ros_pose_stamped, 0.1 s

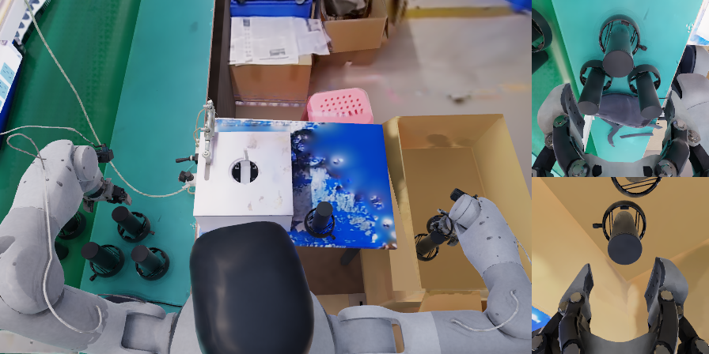R 333 -597 26, 13 -10 -99, -58 -82 0, 62. L 344 396 256, 4 0 -100, 6 -100 0, 94. Camera -37 -38 1181, 44 1 -90, 0 -100 -1
right_pose: {position: {x: 0.3328, y: -0.5967, z: 0.0264}, orientation: {x: 0.950, y: -0.301, z: 0.079, w: 0.027}}
right_gripper: {position: 0.0618}
left_pose: {position: {x: 0.3440, y: 0.3962, z: 0.2563}, orientation: {x: 0.999, y: 0.030, z: 0.021, w: 0.000}}
left_gripper: {position: 0.0942}

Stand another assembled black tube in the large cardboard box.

right_pose: {position: {x: 0.3312, y: -0.5655, z: 0.0790}, orientation: {x: 0.952, y: -0.291, z: 0.092, w: 0.026}}
right_gripper: {position: 0.0667}
left_pose: {position: {x: 0.3392, y: 0.3998, z: 0.2260}, orientation: {x: 0.999, y: 0.043, z: -0.003, w: -0.001}}
left_gripper: {position: 0.0817}
